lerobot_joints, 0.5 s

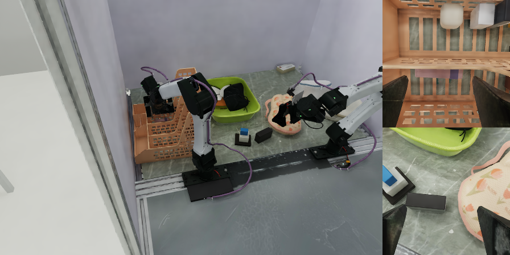R joints 90 55 36 -27 58 41, 133 -78 160, 85 36 -38, 39 -92 1, 89. L joints 27 94 60 -21 21 22, 364 438 82, 64 -7 -76, -4 -100 6, 82. Camera -667 522 923, 72 -17 -67, -23 -97 -1
{"right_j1.pos": 90.5, "right_j2.pos": 55.3, "right_j3.pos": 35.9, "right_j4.pos": -27.1, "right_j5.pos": 58.2, "right_j6.pos": 40.8, "right_grip.pos": 99, "left_j1.pos": 27.2, "left_j2.pos": 93.8, "left_j3.pos": 60.0, "left_j4.pos": -21.0, "left_j5.pos": 20.8, "left_j6.pos": 21.8, "left_grip.pos": 91}

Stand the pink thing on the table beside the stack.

{"right_j1.pos": 90.5, "right_j2.pos": 55.3, "right_j3.pos": 35.9, "right_j4.pos": -27.1, "right_j5.pos": 58.2, "right_j6.pos": 40.8, "right_grip.pos": 100, "left_j1.pos": 27.2, "left_j2.pos": 94.5, "left_j3.pos": 59.7, "left_j4.pos": -20.7, "left_j5.pos": 20.7, "left_j6.pos": 21.5, "left_grip.pos": 92}
